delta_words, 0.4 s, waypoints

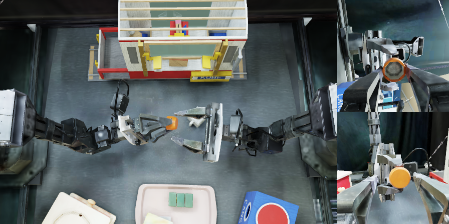R 23 800 180, -95 -28 11, 11 2 99, 53. L 5 802 186, 95 -22 22, -24 -97 6, 34. Camera 976, 0 96 26, 100 0 0

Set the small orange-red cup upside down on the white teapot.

R left 1 up 1 away 5 cw 1 open 1 L close 34
